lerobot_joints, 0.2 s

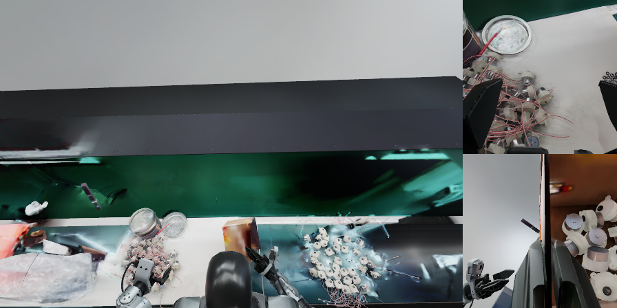R joints 4 -44 28 -26 88 -7 36, 214 -55 186, 65 71 26, 51 -16 -85, 4. L joints 16 38 76 -51 -13 78 -84, 153 287 196, 76 -27 -59, -31 -95 3, 82. Camera -42 -5 1072, 66 1 -75, 0 -100 -2
{"right_j1.pos": 4.3, "right_j2.pos": -43.8, "right_j3.pos": 28.4, "right_j4.pos": -26.1, "right_j5.pos": 87.5, "right_j6.pos": -6.8, "right_j7.pos": 35.9, "right_grip.pos": 5, "left_j1.pos": 15.5, "left_j2.pos": 38.2, "left_j3.pos": 76.1, "left_j4.pos": -51.1, "left_j5.pos": -13.2, "left_j6.pos": 78.2, "left_j7.pos": -84.0, "left_grip.pos": 100}

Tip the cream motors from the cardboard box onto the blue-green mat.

{"right_j1.pos": 6.7, "right_j2.pos": -39.2, "right_j3.pos": 31.4, "right_j4.pos": -20.3, "right_j5.pos": 88.2, "right_j6.pos": -7.9, "right_j7.pos": 46.2, "right_grip.pos": 0, "left_j1.pos": 15.5, "left_j2.pos": 38.2, "left_j3.pos": 76.1, "left_j4.pos": -51.1, "left_j5.pos": -13.2, "left_j6.pos": 78.2, "left_j7.pos": -84.0, "left_grip.pos": 100}
